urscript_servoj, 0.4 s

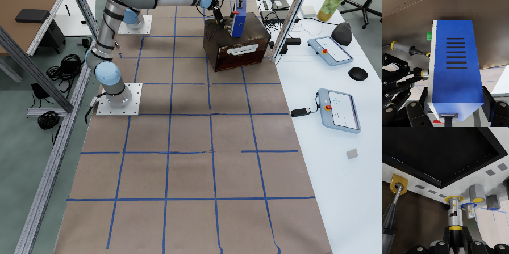R joints 127 -54 72 -109 -146 30, 634 -1 252, 49 -66 -57, -10 -70 71, 19. L joints -85 -129 -44 -111 45 -71, 738 120 344, -10 -70 -71, 99 -14 0, 63. Camera 436 -1136 1006, 0 49 -87, 100 -1 0
servoj([2.2212, -0.9345, 1.2486, -1.9107, -2.5417, 0.5151]) # right
rq_move(200) # right
servoj([-1.4858, -2.2515, -0.7737, -1.9300, 0.7913, -1.2334]) # left
rq_move(71) # left

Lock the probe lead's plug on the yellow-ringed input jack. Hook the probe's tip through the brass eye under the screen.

servoj([2.2131, -0.9258, 1.2351, -1.9152, -2.5401, 0.5029]) # right
rq_move(254) # right
rq_move(189) # left
